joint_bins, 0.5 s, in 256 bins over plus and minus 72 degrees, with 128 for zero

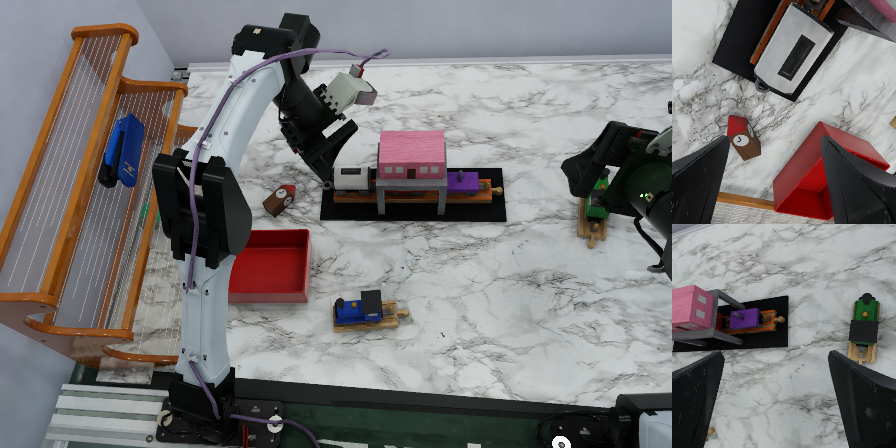R joints 5 52 48 -18 -6 20, 318 -242 233, 89 20 -40, 4 -93 -36, 85. L joints -14 130 131 -83 18 42, 422 171 122, 4 -32 -95, -83 -53 15, 73. Camera -128 5 865, 49 14 -86, 8 -99 -12

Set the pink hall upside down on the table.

128 128 128 128 128 128 255 122 127 135 135 161 151 255
